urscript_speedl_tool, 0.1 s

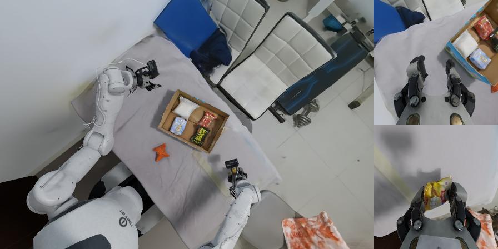R 275 1087 -195, 1 97 25, 96 -8 28, 60. L -165 946 314, 67 71 22, 32 -1 -95, 47. Camera 1146, -1 100 8, 100 1 0

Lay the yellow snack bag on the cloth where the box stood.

speedl(in_tool([-0.019, 0.004, 0.089, 0.00, 0.00, 0.00]), a=5) # right
rq_move(212) # right
speedl(in_tool([0.000, 0.000, 0.000, 0.00, 0.00, 0.00]), a=5) # left
rq_move(154) # left
